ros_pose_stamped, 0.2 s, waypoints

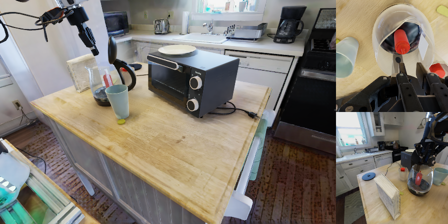R 482 102 236, 15 -15 -98, 71 71 0, 22. Camera 33 -565 399, 69 47 -55, 54 -84 -4
pose: {position: {x: 0.4825, y: 0.1021, z: 0.2363}, orientation: {x: 0.380, y: 0.919, z: -0.042, w: 0.101}}
gripper: {position: 0.0219}

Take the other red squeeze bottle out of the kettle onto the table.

pose: {position: {x: 0.4922, y: 0.0915, z: 0.2004}, orientation: {x: 0.338, y: 0.931, z: -0.050, w: 0.132}}
gripper: {position: 0.0223}
